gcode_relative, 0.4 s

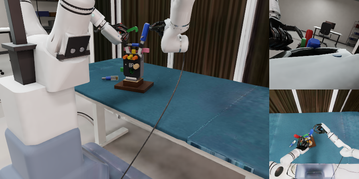R 486 -21 313, -22 97 13, 95 18 27, 0, tips -6 103 108, -25 106 143, -24 69 86, -40 74 73, -55 78 62. L 437 72 294, 99 -7 15, 12 -34 -93, 12, tips -13 98 114, 3 113 148, 10 72 83, 28 75 80, 45 79 71. Camera -314 -648 377, 70 63 -35, 67 -74 0

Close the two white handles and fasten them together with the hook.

T1 G91 G1 X-3.4 Y13.5 Z4.0 A0.1 B0.0 C0.1 S0.0
T2 G91 G1 X4.0 Y-10.9 Z-1.2 A5.7 B1.7 C0.3 S0.0
